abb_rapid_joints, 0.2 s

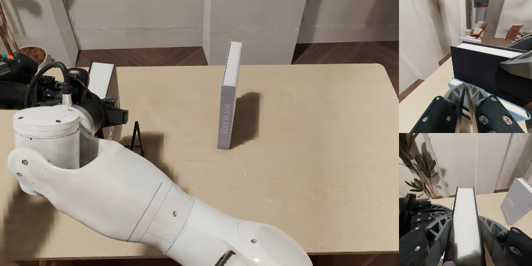R joints -28 -102 28 -74 87 24 -82, 568 174 296, 84 8 -54, 4 -99 -9, 46. L joints 30 -47 -47 -51 -29 16 -69, 610 232 249, 42 -76 -51, -88 -47 -2, 0. Camera 90 -61 831, 61 5 -79, 8 -100 0
T_ROB_R: MoveAbsJ [-28.0,-101.8,28.2,-73.8,86.6,23.9,-81.6], vmax, fine, tool0;
T_ROB_R: g_MoveTo 46.4;
T_ROB_L: MoveAbsJ [29.6,-46.8,-47.3,-51.2,-29.4,16.1,-69.4], vmax, fine, tool0;
T_ROB_L: g_MoveTo 0.0;

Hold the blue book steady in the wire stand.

T_ROB_R: MoveAbsJ [-29.3,-101.6,27.0,-72.8,85.5,22.7,-80.1], vmax, fine, tool0;
T_ROB_R: g_MoveTo 0.0;
T_ROB_L: MoveAbsJ [30.0,-46.8,-47.0,-51.0,-29.3,16.2,-69.2], vmax, fine, tool0;
